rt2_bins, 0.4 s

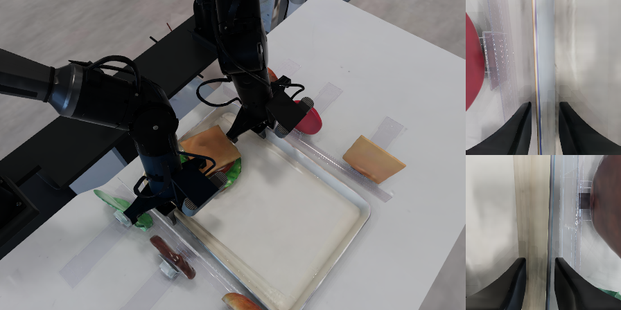R 262 -90 29, 21 -22 -95, 0 -97 23, 20. L 269 148 30, 13 18 -98, -4 -98 -18, 20. Camera 444 -132 544, -32 33 -89, 75 67 -2

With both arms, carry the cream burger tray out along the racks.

0 128 128 129 127 129 128 203 128 128 128 128 128 128 204
